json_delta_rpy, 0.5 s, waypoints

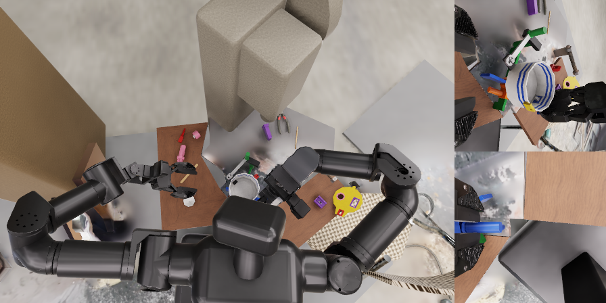R 218 -63 124, -19 22 -96, -70 65 29, 13. L 279 181 182, 8 -82 -57, -100 -9 0, 54. Camera 20 58 1302, 32 1 -95, 6 -100 1

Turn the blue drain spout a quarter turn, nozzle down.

{"right": {"position": {"x": -2.6, "y": 2.0, "z": 1.9}, "rotation": {"roll": -12.0, "pitch": -12.8, "yaw": 1.3}, "grip": 0.00}, "left": {"position": {"x": 0.1, "y": 0.1, "z": -0.1}, "rotation": {"roll": 0.0, "pitch": -0.1, "yaw": 0.0}, "grip": 0.67}}
